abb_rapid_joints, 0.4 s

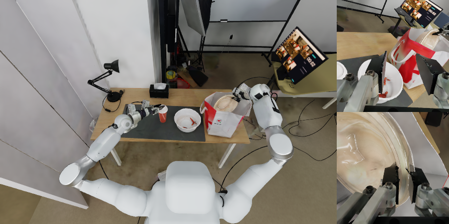R joints 64 46 -102 50 54 -22 -55, 744 -425 325, 62 13 -77, 69 -57 45, 13. L joints -31 -17 49 -107 -119 27 3, 584 127 395, 64 -74 -23, -62 -67 42, 40. Camera -107 64 1179, 63 2 -78, 2 -100 0
T_ROB_R: MoveAbsJ [64.3,45.8,-101.9,49.7,54.1,-22.3,-54.5], vmax, fine, tool0;
T_ROB_R: g_MoveTo 12.9;
T_ROB_L: MoveAbsJ [-30.9,-17.4,49.4,-106.7,-118.9,26.6,3.1], vmax, fine, tool0;
T_ROB_L: g_MoveTo 39.7;

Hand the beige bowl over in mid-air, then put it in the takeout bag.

T_ROB_R: MoveAbsJ [58.5,50.6,-104.6,45.1,51.5,-17.7,-58.1], vmax, fine, tool0;
T_ROB_R: g_MoveTo 9.2;
T_ROB_L: g_MoveTo 40.2;
